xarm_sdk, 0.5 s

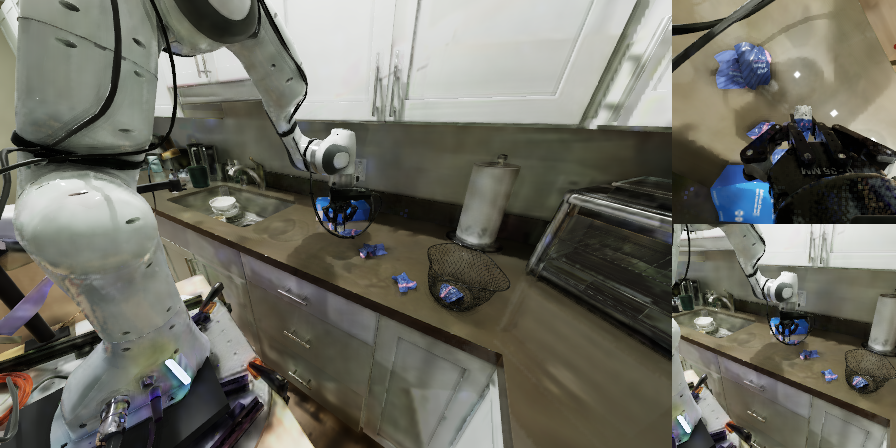R 571 80 71, -1 0 -100, -85 52 1, 26. Camera 50 -420 448, 63 63 -45, 71 -71 1
arm.set_servo_cartesian([570.9, 79.9, 71.1, 179.3, -0.5, -121.3])
arm.set_gripper_position(254)

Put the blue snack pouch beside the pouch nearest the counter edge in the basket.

arm.set_servo_cartesian([576.8, 34.0, 85.1, 179.5, -0.7, -126.8])
arm.set_gripper_position(0)
